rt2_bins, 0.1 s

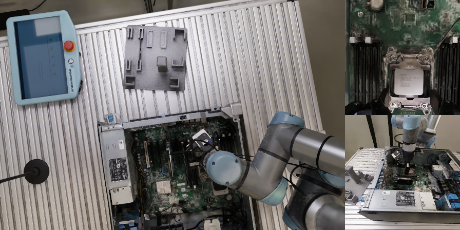R 324 -64 37, 0 0 -100, 100 -5 0, 62. Camera 424 -163 1088, -1 -6 -100, -98 19 0

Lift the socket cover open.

0 128 129 131 128 128 128 78
